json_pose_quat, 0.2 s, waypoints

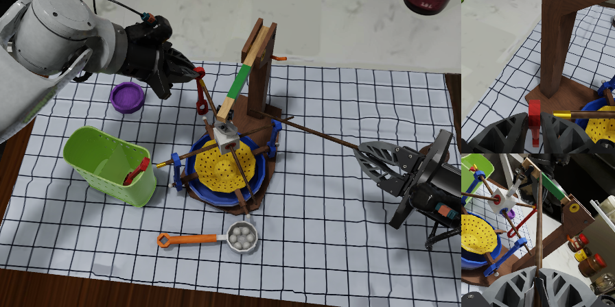R 366 -190 243, 58 76 -28, 69 -28 67, 5. L 529 92 189, 32 -64 -70, -90 -44 -1, 9. Camera 88 -12 806, 42 3 -91, 8 -100 0
{"right": {"position": [0.366, -0.190, 0.243], "rotation": [0.047, -0.532, -0.596, -0.600], "gripper": 0.005}, "left": {"position": [0.529, 0.092, 0.189], "rotation": [0.202, 0.783, -0.488, 0.329], "gripper": 0.009}}

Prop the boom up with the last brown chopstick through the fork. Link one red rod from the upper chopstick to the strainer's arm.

{"right": {"position": [0.391, -0.211, 0.256], "rotation": [-0.012, -0.528, -0.609, -0.592], "gripper": 0.000}, "left": {"position": [0.529, 0.093, 0.189], "rotation": [0.201, 0.783, -0.488, 0.329], "gripper": 0.000}}
